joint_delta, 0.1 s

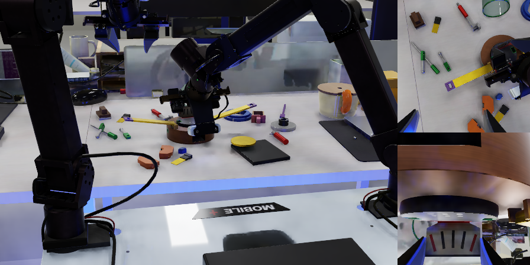R joints 46 118 83 -12 30 -153, 427 22 68, 74 9 -66, -13 99 -2, 48. L joints -28 77 84 -57 -9 -9, 332 162 240, 57 -16 -80, -27 -96 0, 58. Camera -726 238 437, 92 -19 -35, -20 -98 1

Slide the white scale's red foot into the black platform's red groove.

R500499503495493505513 L500500500500500500499
